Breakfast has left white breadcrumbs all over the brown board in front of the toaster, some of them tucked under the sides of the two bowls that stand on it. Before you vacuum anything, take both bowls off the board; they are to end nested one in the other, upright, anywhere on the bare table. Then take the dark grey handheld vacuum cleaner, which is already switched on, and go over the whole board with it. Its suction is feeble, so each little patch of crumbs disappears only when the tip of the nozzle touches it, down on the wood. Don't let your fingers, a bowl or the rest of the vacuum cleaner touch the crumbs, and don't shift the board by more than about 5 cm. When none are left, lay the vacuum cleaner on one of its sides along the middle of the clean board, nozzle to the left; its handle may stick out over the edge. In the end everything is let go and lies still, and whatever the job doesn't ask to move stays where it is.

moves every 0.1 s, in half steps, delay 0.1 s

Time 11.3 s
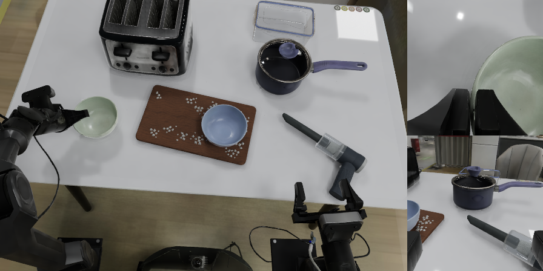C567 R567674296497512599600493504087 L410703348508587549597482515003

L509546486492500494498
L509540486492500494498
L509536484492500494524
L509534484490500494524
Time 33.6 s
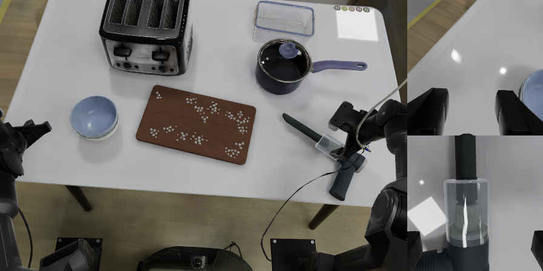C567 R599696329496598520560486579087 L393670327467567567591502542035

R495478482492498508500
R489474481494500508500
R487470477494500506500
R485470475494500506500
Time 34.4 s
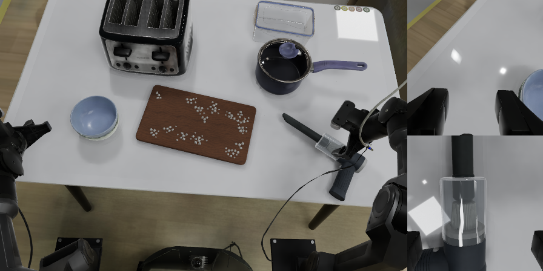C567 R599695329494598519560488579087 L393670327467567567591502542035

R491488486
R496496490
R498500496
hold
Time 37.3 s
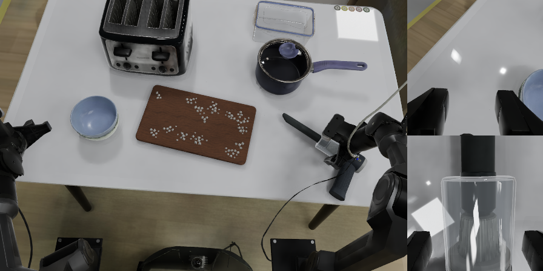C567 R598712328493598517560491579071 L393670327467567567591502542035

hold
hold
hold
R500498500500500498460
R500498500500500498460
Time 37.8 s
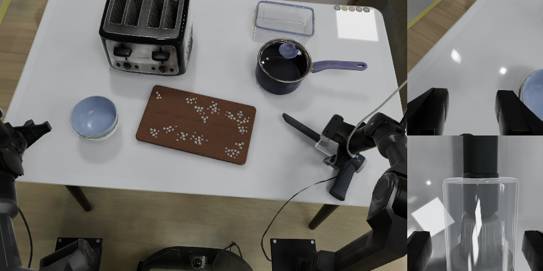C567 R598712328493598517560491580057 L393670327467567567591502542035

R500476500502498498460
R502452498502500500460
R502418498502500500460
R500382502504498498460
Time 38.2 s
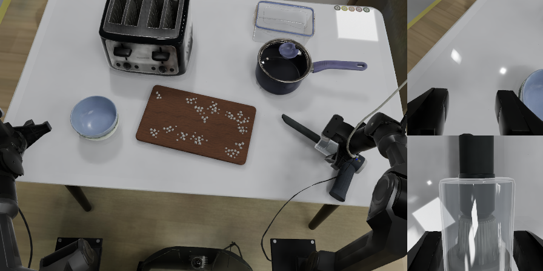C567 R597709327492598515560493580053 L393670327467567567591502542035

R504402506
R506436504
R504466502
R504476504
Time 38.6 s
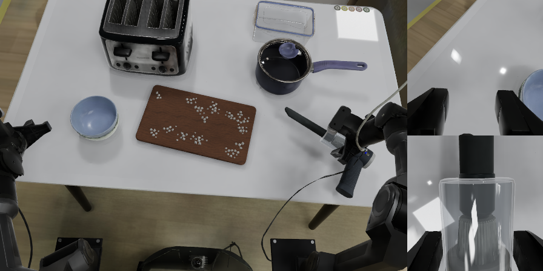C567 R597700327492598516559492580053 L393670327467567567591502542035

R506476506
R506474506
R504478506
R504484504
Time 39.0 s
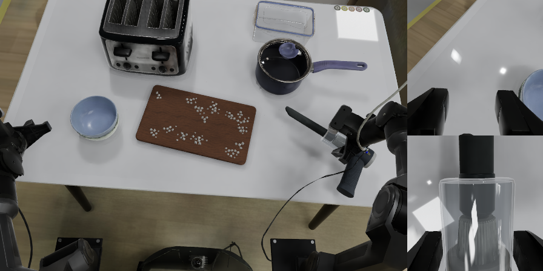C567 R598698328493598517559490580053 L393670327467567567591502542035

R502494502
hold
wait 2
R489490523498488490490
R476482545497476482490
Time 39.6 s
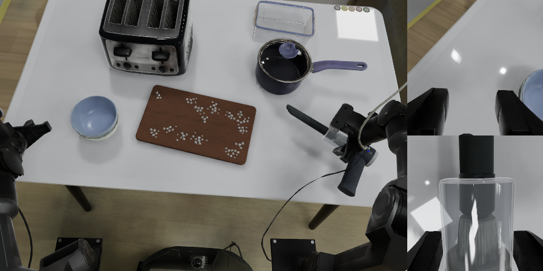C567 R598696328494598518558489581053 L393670327467567567591502542035

R463476562497466474490
R455480566497464472490
R451482564499464470490
R451478564501466470490
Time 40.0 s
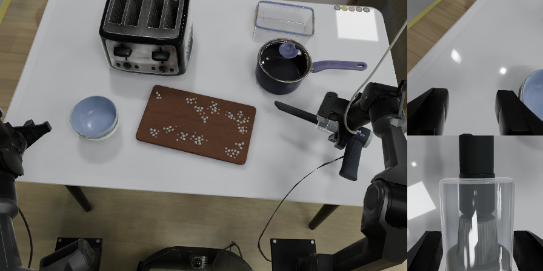C567 R591692339505598517539482590053 L393670327467567567591502542035

R466484548501476478490
R466480546503478478490
R462476550505476474490
R464476546505478474490
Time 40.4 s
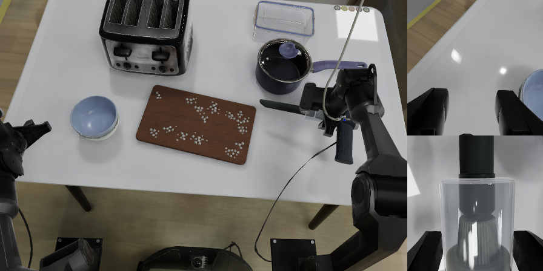C567 R585689347514597519524478595053 L393670327467567567591502542035

R456472548507476474490
R450468548509476474490
R454466548511478473490
R450464550513478473490
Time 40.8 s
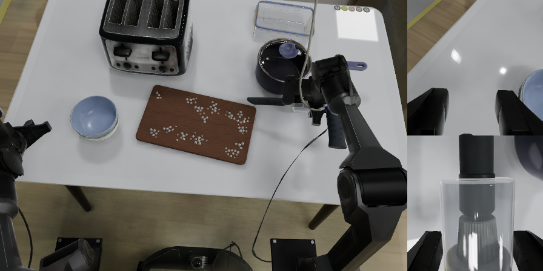C567 R576685354522595524509473596053 L393670327467567567591502542035

R445464553515478473490
R445464553517478471490
R441466553519478473490
R438466551519480473490
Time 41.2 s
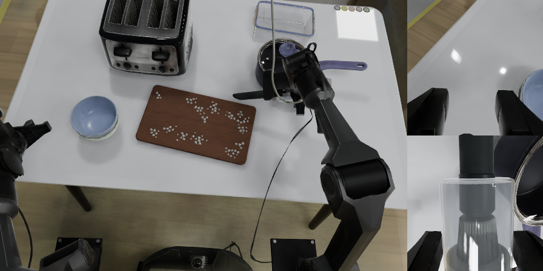C567 R565682361528590533495467594053 L393670327467567567591502542035

R437466553521480473490
R462468538517486479490
R460466536519484479490
R452464538521484479490
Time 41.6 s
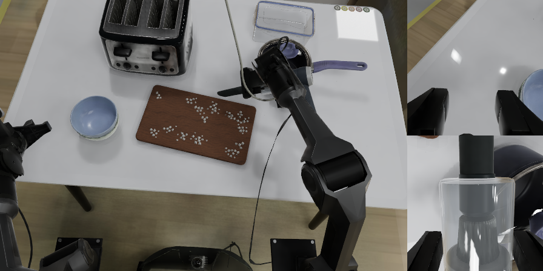C567 R554681367532586540485463592053 L393670327467567567591502542035

R440460545525482475490
R456460534521486481490
R451458530523486481490
R447454529525484481490
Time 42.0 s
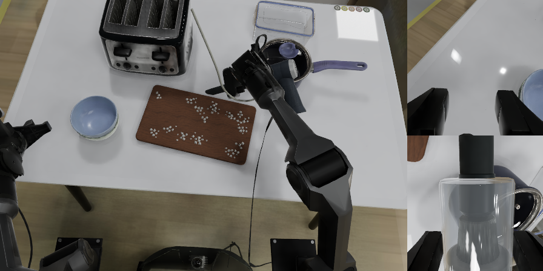C567 R544681371533581547476459588053 L393670327467567567591502542035

R436448533529482479490
R453450528525486483490
R449448525527486483490
R443444523529484483490
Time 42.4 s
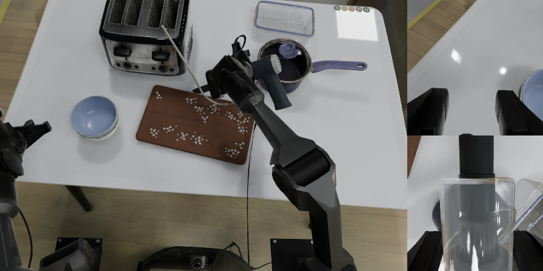C567 R533681374534576555468454583053 L393670327467567567591502542035

R433438523531484480490
R451440520527486485490
R447438515529486485490
R443436513531486484490
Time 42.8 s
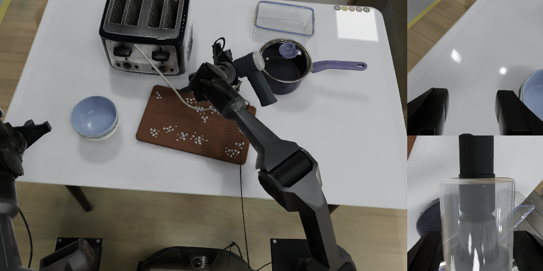C567 R522680375533571563461450577053 L393670327467567567591502542035

R439432515533484484490
R451432512529486487490
R458432510529488489490
R466430510529490489490
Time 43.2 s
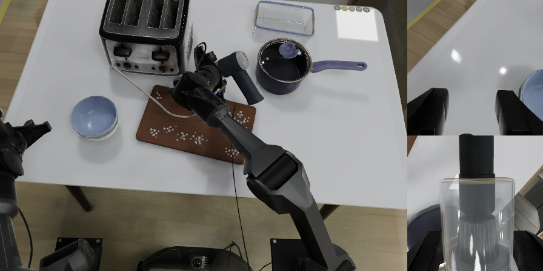C567 R512680375531565570455446571053 L393670327467567567591502542035

R473430511527492489490
R477428511527492489490
R481428511526492491490
R486430509524492491490
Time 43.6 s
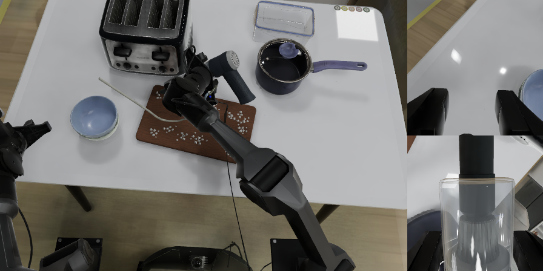C567 R507679375530561573452443567053 L393670327467567567591502542035

R490430510524494491490
R492430510524494491490
R490428510526494491490
R490428508526494491490
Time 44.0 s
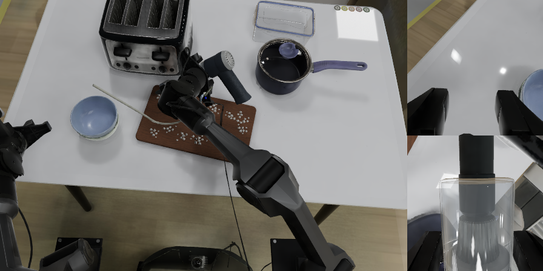C567 R504679375529560575451442565053 L393670327467567567591502542035

R494428510524494491490
R499428512522494491490
R505428512522496491490
R507430512522496491490
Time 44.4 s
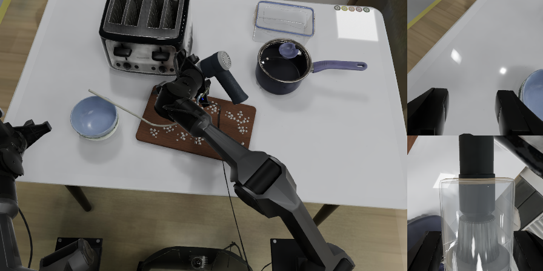C567 R502679375528559576451441564053 L393670327467567567591502542035

R507430512520496491490
R507430512520496491490
R506436510518496493490
R508448508516498493490
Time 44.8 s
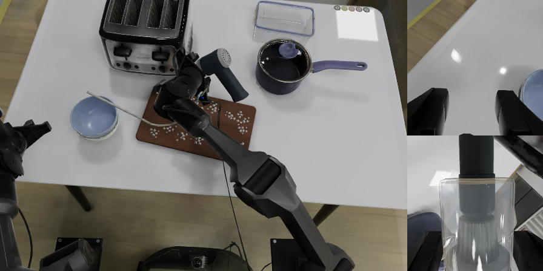C567 R503676376528555578449440561053 L393670327467567567591502542035

R506462506512498495490
R502482504506498498490
hold
R498506502
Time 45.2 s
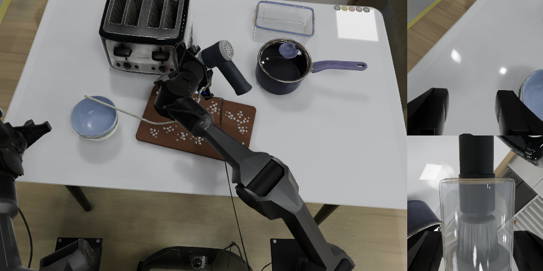C567 R503670376529551581447437558053 L393670327467567567591502542035

R498506502
hold
hold
hold
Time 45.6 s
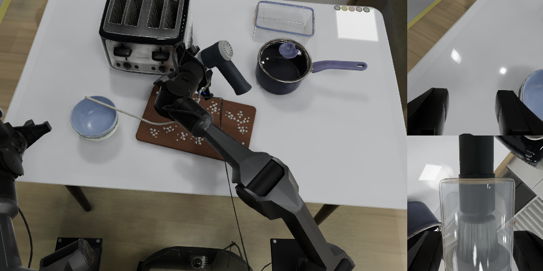C567 R503670376528551581447438557053 L393670327467567567591502542035

R500518500
R498532500
R498536502
R500528502
R502520502
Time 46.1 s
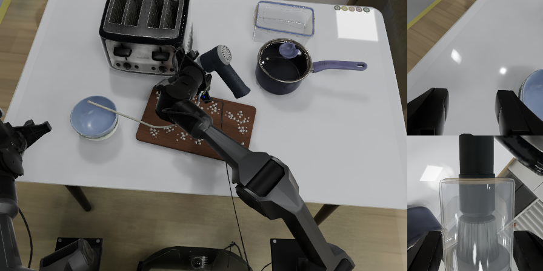C567 R503676376528552581446438558053 L393670327467567567591502542035

R502516500
R504512500
R504512500
R504514500
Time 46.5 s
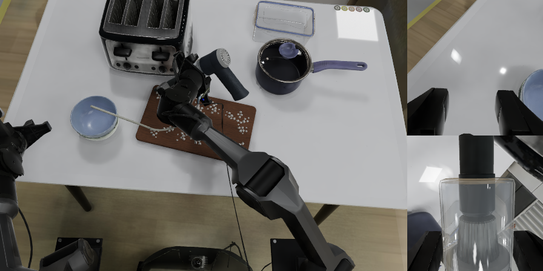C567 R502679377527551581446438557053 L393670327467567567591502542035

R504514500
R506510500
R506506500
R506504498
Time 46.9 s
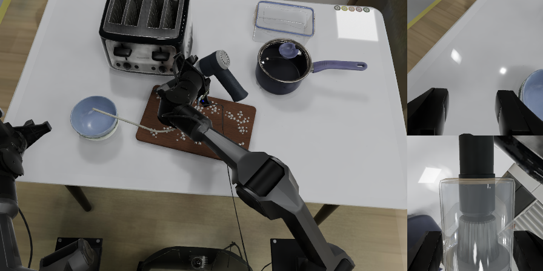C567 R502680377527551582446437557053 L393670327467567567591502542035

R506504498
R508504498
R508502498
R506502498
R504500498
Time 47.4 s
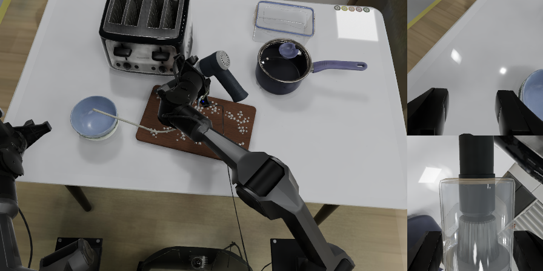C567 R502681377527551582447437557053 L393670327467567567591502542035

hold
R502504500
R500508500502500500490
R508512502
R514518501500502500490
R512512501
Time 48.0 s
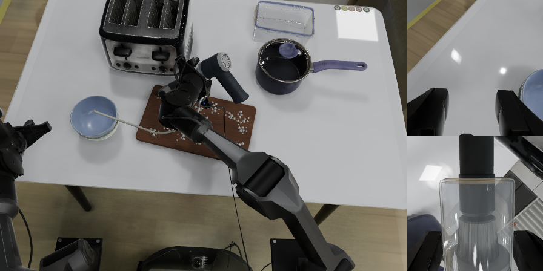C567 R503684376529551581446438557053 L393670327467567567591502542035

R514504501
R514498503
R514496503502504502490
R530496499
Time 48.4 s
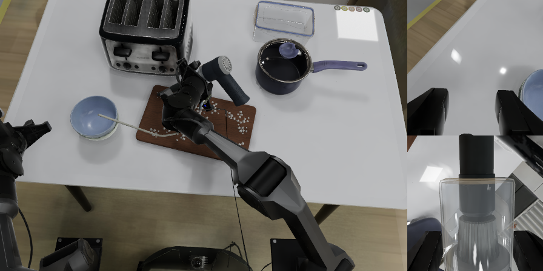C567 R504685376528551581447438557053 L393670327467567567591502542035

R546498494500506500490
R564500489500508498490
R574502488500510498490
R583504484500510498490
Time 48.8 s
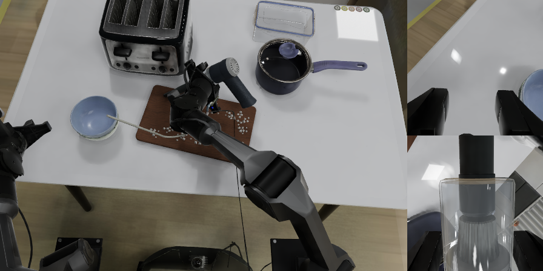C567 R512686374530551581448438558053 L393670327467567567591502542035

R587508482498512498490
R587510480498512498490
R585512480498512496490
R579512480498512496490
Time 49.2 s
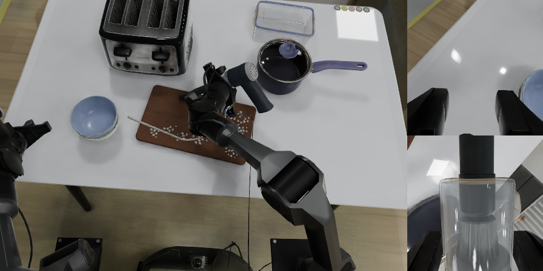C567 R524686371533551580450438560053 L393670327467567567591502542035

R573512480498512496490
R563514469496510494490
R556516455496510494490
R551516447496510494490
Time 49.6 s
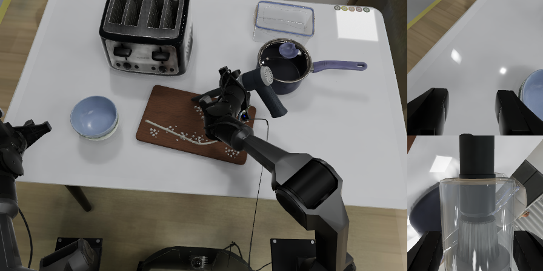C567 R533686367535550579451438561053 L393670327467567567591502542035

R551520445496510492490
R549520442496508492490
R547520438496508490490
R547522434496510490490
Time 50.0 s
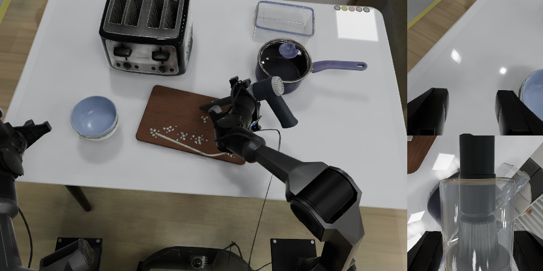C567 R539686359536550579452438562053 L393670327467567567591502542035

R549522432495510488490
R548526468493512488490
R550530504491514488490
R549528526491514488490
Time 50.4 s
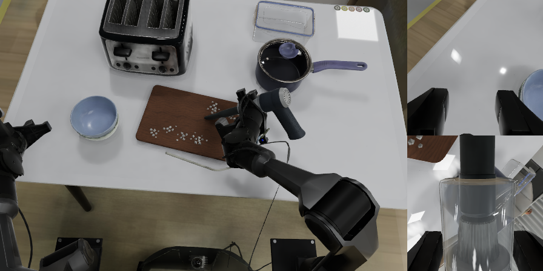C567 R542686353535551579452438562053 L393670327467567567591502542035

R554526533491516488490
R554524533491518488490
R552524534492518490490
R555522509494516492490
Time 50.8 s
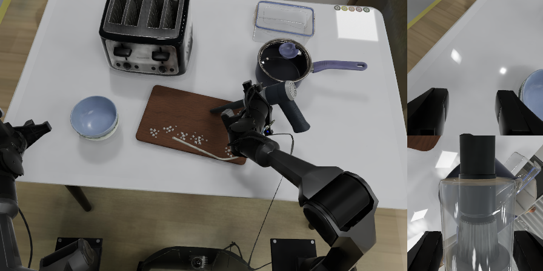C567 R547686360538551577453438563053 L393670327467567567591502542035

R555520485496516494490
R560522467496516492490
R568522459496516490490
R572522456494516490490
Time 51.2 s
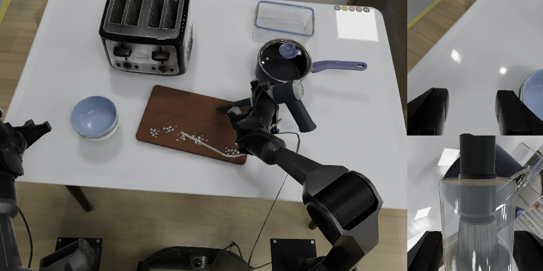C567 R553686358540551577455438564053 L393670327467567567591502542035

R574524454494516490490
R568524457494516490490
R564524461494516490490
R567524473492518490490
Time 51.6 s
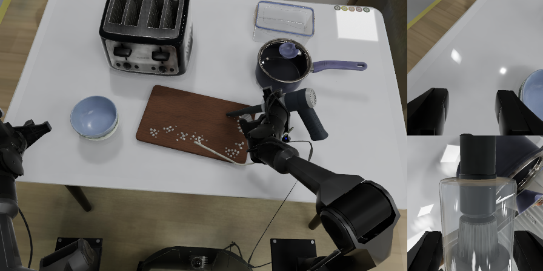C567 R560687352541550576457438565053 L393670327467567567591502542035

R571524483492520490490
R576522490492520490490
R576520492494520490490
R568520465493520486490
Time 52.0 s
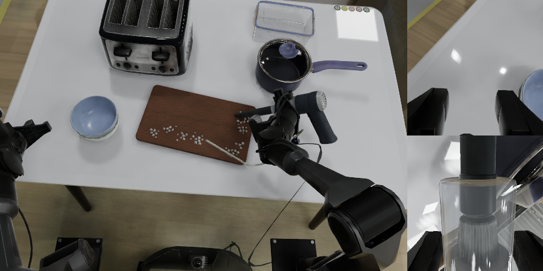C567 R567687352544551574459438567053 L393670327467567567591502542035

R561520439493518486490
R546522426493516486490
R534524426491514486490
R525524431491512486490
